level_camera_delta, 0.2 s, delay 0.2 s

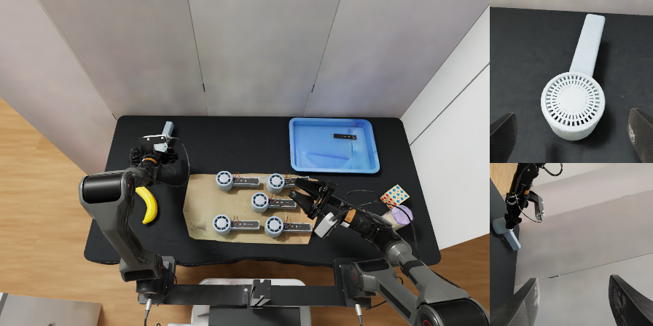R 135 724 297, -87 -3 49, 13 -98 17, 51. L -318 938 533, -7 65 75, 99 0 10, 87. Camera 1013, 0 89 46, 100 0 0

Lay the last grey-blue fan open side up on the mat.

R500500500500500500501 L496529531502500501501
